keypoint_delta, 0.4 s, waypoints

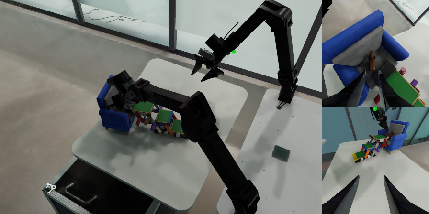R 165 897 985, -69 34 -63, -68 0 74, 58. L -161 875 811, -33 77 54, 83 -2 55, 28. Camera 1024, 0 75 66, 100 0 0

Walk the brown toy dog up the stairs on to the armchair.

R500500500504500497498501504 L520457468527500516473501480
